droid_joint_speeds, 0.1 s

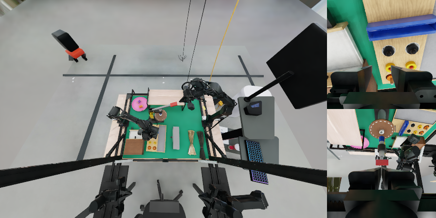R joints -20 87 114 -73 -19 -17, 65 -111 397, -7 74 -67, -100 -10 0, 0. L joints -18 102 67 -50 21 82, -161 174 67, -36 6 -93, -20 -98 1, 35. Camera -281 18 1024, 41 0 -91, 1 -100 0

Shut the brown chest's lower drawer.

[0.00, 0.00, 0.00, 0.00, 0.00, 0.00, 1.00, 0.44, -0.68, -0.83, 0.12, -0.25, 0.06, 0.56]
